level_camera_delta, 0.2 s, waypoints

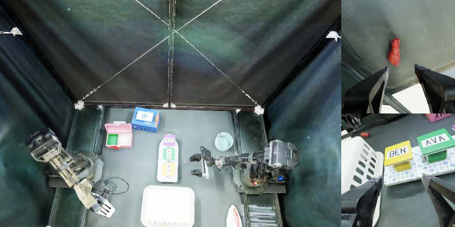R 114 1146 236, -95 31 -5, 6 33 94, 58. L -309 1177 34, 1 100 -4, 86 -3 -51, 39. Camera 1255, 2 90 43, 100 -2 0

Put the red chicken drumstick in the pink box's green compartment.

R494516528513501506501 L496513506505501502501
